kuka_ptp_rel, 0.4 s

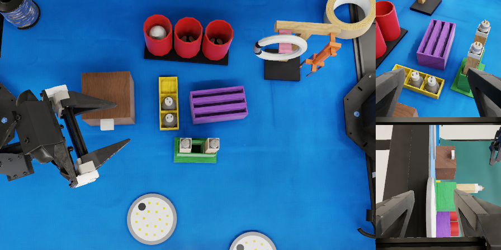R joints 75 67 -23 -79 102 44, -386 -152 7, 53 85 0, -1 0 100, 38. L joints -34 -20 52 85 49 -113, -46 116 213, 34 -85 -40, -93 -37 0, 59. Camera -145 21 757, 17 -4 -98, -1 -100 4

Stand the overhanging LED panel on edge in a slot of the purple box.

R: PTP_REL {A1 -0.45, A2 -2.39, A3 5.84, A4 0.18, A5 -0.95, A6 3.16}
R: GRIP(36.7)
L: GRIP(59.9)
